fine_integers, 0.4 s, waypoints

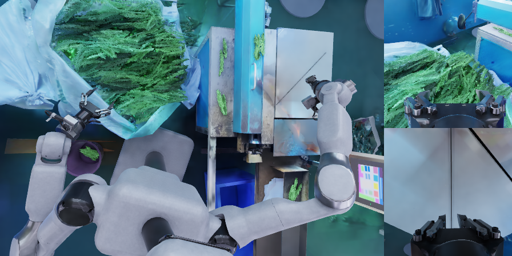R 691 -536 829, 45 -22 -87, 44 90 0, 22. L 297 329 768, 77 -20 -60, -27 -96 -3, 88. Camera 278 97 1717, 1 -18 -98, 33 -93 18
69073,-53607,82921,5957,25596,-1591,2172,29650,32932,76755,26944,-3908,13554,8780

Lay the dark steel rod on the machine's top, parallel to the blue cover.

70550,-54098,75692,5824,25603,-1496,2156,29650,32932,76755,26944,-3908,13555,8780
